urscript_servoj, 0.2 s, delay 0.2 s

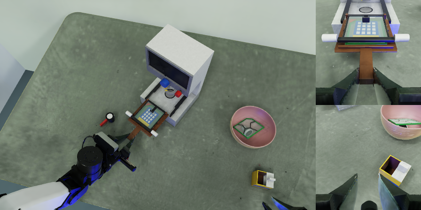R joints -28 55 25 -28 -50 -50, 244 -284 110, 63 51 -58, 61 -79 -3, 25. L joints -24 88 18 45 0 2, 340 150 69, 81 -37 -45, -42 -91 -1, 18. Camera 159 7 787, 40 10 -91, 24 -97 -1
servoj([-0.4908, 0.9545, 0.4403, -0.4964, -0.8765, -0.8732]) # right
rq_move(183) # right
servoj([-0.4268, 1.5348, 0.3219, 0.7785, 0.0010, 0.0302]) # left
rq_move(203) # left

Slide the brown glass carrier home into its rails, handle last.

rq_move(179) # right
servoj([-0.4263, 1.5964, 0.3546, 0.8059, 0.0005, 0.0288]) # left
rq_move(255) # left
